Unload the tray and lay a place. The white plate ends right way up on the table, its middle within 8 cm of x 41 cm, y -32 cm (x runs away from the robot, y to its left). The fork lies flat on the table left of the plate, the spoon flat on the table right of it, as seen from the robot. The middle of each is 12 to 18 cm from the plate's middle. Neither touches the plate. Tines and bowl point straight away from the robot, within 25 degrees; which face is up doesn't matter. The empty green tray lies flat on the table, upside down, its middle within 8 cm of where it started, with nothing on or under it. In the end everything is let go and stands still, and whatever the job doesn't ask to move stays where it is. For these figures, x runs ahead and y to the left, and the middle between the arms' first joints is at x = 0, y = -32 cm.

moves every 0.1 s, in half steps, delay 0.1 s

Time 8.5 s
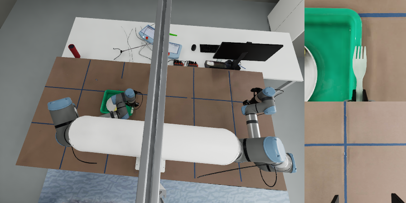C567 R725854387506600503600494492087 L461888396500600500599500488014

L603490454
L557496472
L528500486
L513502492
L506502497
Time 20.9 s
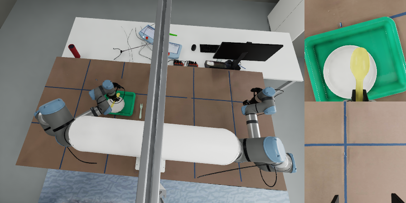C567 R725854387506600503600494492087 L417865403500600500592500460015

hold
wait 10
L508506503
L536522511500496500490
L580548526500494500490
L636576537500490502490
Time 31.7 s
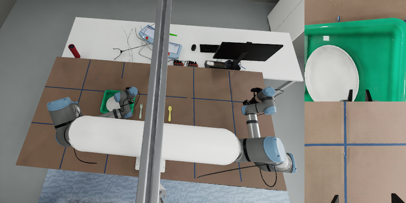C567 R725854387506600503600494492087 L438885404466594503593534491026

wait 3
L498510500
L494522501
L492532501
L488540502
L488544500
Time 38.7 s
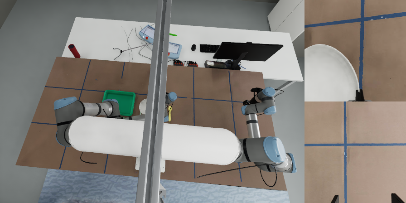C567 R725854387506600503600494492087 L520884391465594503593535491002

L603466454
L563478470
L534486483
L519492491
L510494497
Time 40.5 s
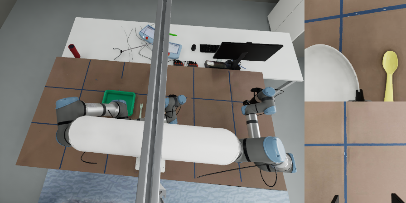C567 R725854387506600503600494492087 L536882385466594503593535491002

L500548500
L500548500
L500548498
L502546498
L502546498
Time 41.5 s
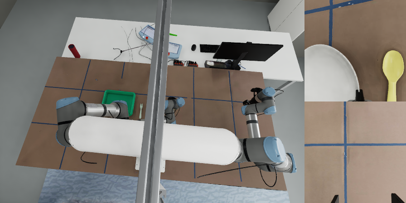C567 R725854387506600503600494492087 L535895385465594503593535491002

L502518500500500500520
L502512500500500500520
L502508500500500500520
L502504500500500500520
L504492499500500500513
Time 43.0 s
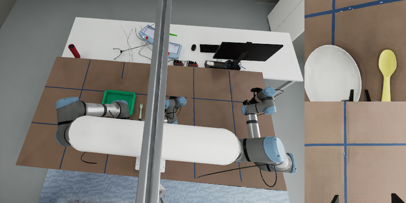C567 R725854387506600503600494492087 L538888384465594503593535491022

L494476503
L494486503
L496494502
L496498502
hold
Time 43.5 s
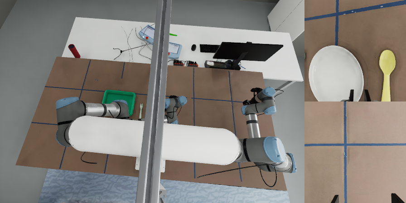C567 R725854387506600503600494492087 L538885384465594503593535491022

hold
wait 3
L466510515501498508500
L375528547506498529500
L253542587511498557500
L268536581511500553500
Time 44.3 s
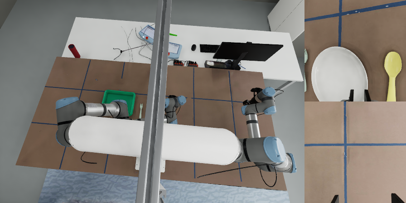C567 R725854387506600503600494492087 L532886386462592504592539492022

L182526602512502575500
L254514576508502559500
L196496584506502574500
L270490562503502556500
L246474561502502564500
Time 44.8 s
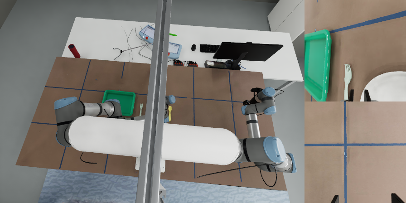C567 R725854387506600503600494492087 L491891399433574508574567494022

L283468550501502554500
L337472535499502542500
L394478524500500528500
L443486511500500516500
L472492506499500508500
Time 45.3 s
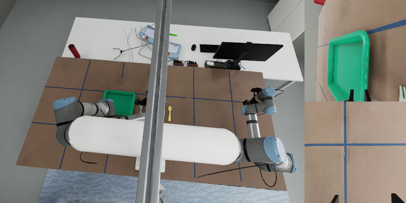C567 R725854387506600503600494492087 L462887406417555509555584494022

L488494504
L494496503
hold
hold
hold
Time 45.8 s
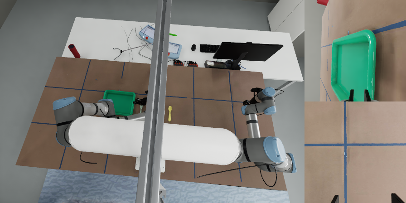C567 R725854387506600503600494492087 L459886407415552509552585494022

hold
hold
L498510500500500498512
L494520501500500498512
L490530501500500498512
L488536500500500500512
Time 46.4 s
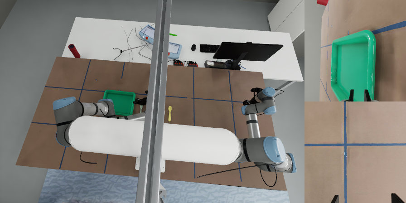C567 R725854387506600503600494492087 L459887407416553509553585494025

L484540500500500500507
L484542498
L482542498
L480540499
L476536499
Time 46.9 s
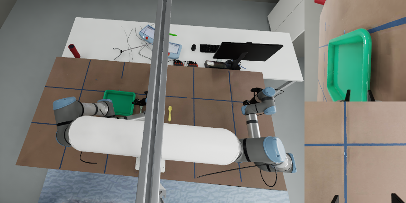C567 R725854387506600503600494492087 L457892408416553509553585494034

L472534500
L469526498
L467520498
L472514500
L478508499
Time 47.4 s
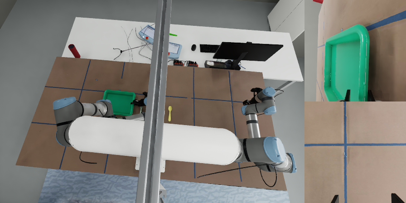C567 R725854387506600503600494492087 L453896408416553509553585494034

L484504500500498500466
L488502502500498500466
L492502501500498500466
L496502499
L498502498500500500474
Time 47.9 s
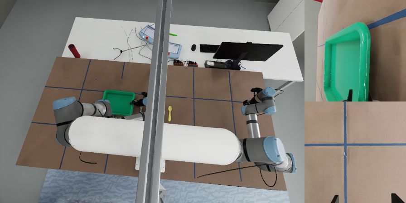C567 R725854387506600503600494492087 L451897408416553509553585494026

L500502498500500500485
L500500500500500500485
L500500500500500500485
L500488500
L500478500
L498466500501500504490
L496458501501500510490
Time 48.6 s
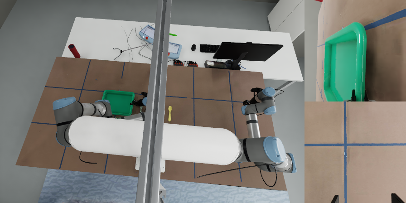C567 R725854387506600503600494492087 L450897408416553509553585494015

L492454501502500516490
L492450503503500522490
L492448503503500524490
L490448503503500526490
L490450501503502526490
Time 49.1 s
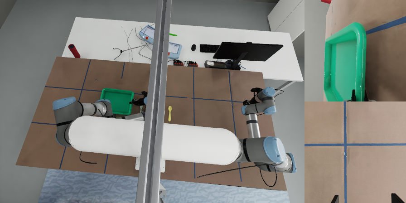C567 R725854387506600503600494492087 L449890408412546509546589495015

L490450501502502528490
L492450499502502528490
L492450501502502528490
L492450499502500528490
L492450501504500528490
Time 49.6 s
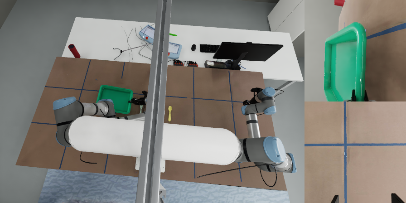C567 R725854387506600503600494492087 L447883408406533510533594497015

L492450501504500528490
L492450501504500528490
L492448499502502528490
L492448499502502528490
L492448499502502528490
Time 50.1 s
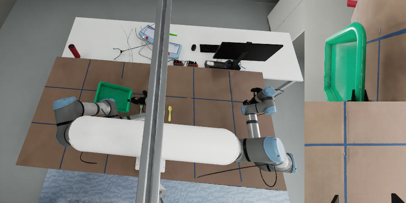C567 R725854387506600503600494492087 L445875408402520510520598498015

L492450501502500528490
L492450501502500528490
L492450501504500528490
L492450501504500528490
L492448501504502528490
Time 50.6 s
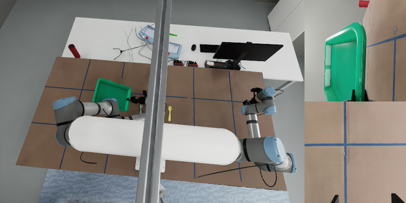C567 R725854387506600503600494492087 L444868409401505510505600499015

L492448501502502528490
L492448499501502526490
L496460499501500520490
L498472500500500514490
L500484500501500508490
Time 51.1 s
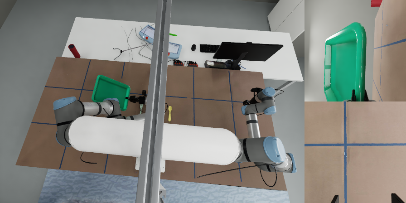C567 R725854387506600503600494492087 L442861409401492510492600501015

L502492500
L502494500
L502496500
L502498500
L502498500
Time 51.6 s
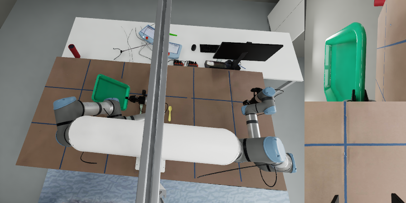C567 R725854387506600503600494492087 L442860409401490510490599501015

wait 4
L500500500499500506490
L500500500500500512490
L500500500523504509490
L500500500547508504490
L500500500588514497490
L500500502620518490490
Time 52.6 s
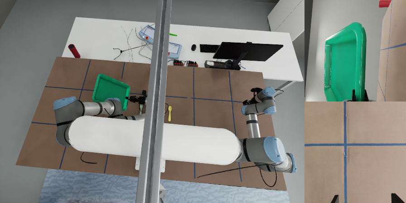C567 R725854387506600503600494492087 L442859409402485511486599509015

L500500502650524487490
L500500502669526482490
L500500502681528480490
L498500502689530479490
L498500502695530479490
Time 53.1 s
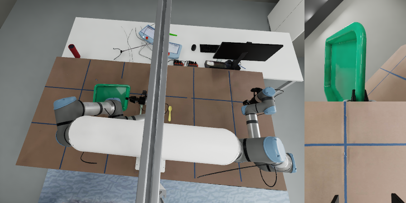C567 R725854387506600503600494492087 L442859408402484511497567574015

L496502502701532478490
L496502502707532477490
L496502502713534476490
L496502501717534478490
L496500501721534477490
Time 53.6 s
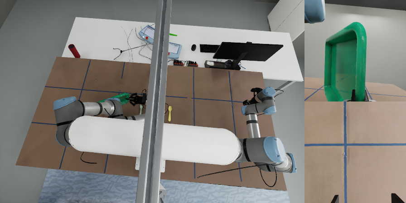C567 R725854387506600503600494492087 L443859408402484511512495599015

L496500501713534478490
L496500501707532479490
L496514501680526475490
L496526501654520472490
L496536501627514467490
